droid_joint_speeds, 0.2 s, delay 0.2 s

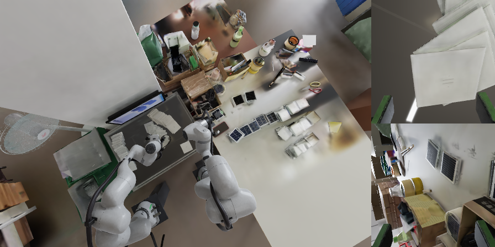R joints -7 -16 -9 -151 -84 120 -139, 393 -600 282, 6 -89 -45, -3 45 -89, 91. L joints -9 27 -31 -125 28 151 -87, 432 -84 54, 7 -7 -100, 47 -88 9, 91. Camera 319 -275 1364, 13 -7 -99, -49 -87 0

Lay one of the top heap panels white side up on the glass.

[0.00, 0.00, 0.00, 0.00, 0.00, 0.00, 0.00, 0.00, -0.01, 0.00, 0.02, 0.00, 0.00, 0.01, 0.00, 0.00]
